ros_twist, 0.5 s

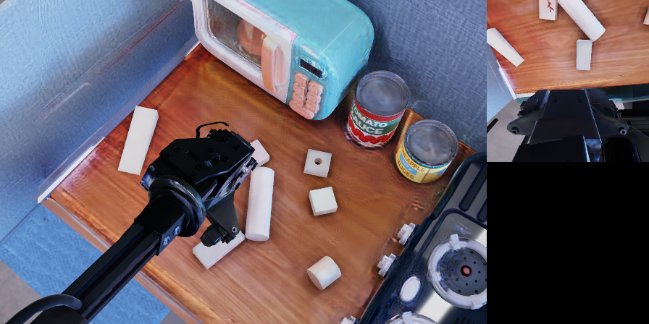R 254 70 134, -10 20 -97, -22 -96 -17, 50. Camera 101 -113 778, 32 25 -91, 62 -79 0

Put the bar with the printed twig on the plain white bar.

twist: {linear: {x: 0.074, y: 0.026, z: -0.041}, angular: {x: -0.35, y: 0.02, z: -0.06}}
gripper: {position: 0.018}
